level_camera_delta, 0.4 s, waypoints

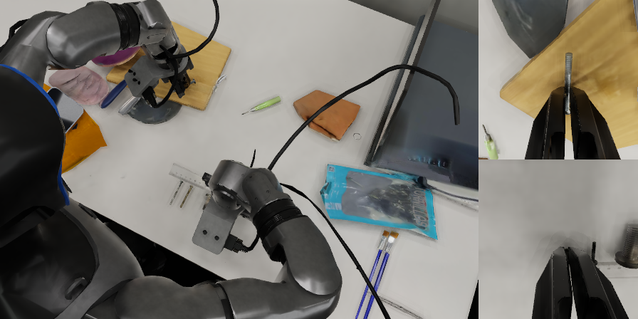R -11 744 180, 1 100 -1, -90 1 44, 3. L -107 732 426, 13 99 6, -47 1 88, 4. Camera 756, 0 94 35, 100 0 0

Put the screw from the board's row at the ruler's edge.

R500500500500500500515 L499489499500500501496
